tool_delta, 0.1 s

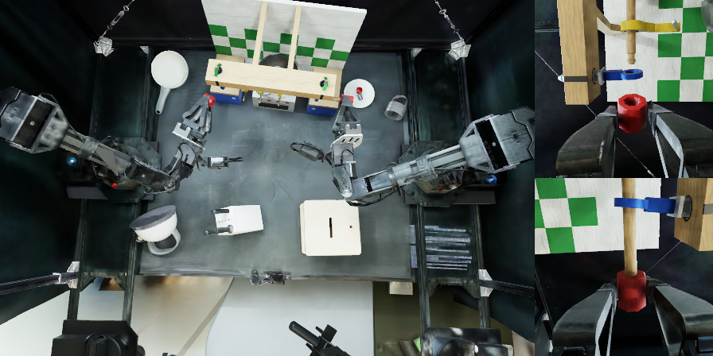R 179 754 318, -5 -1 100, 0 -100 -1, 24. L -152 756 322, 47 -11 88, 5 99 10, 23. Camera 1029, -1 98 18, 100 1 0

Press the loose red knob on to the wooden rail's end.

R506502503500500500476 L499501500500500500477
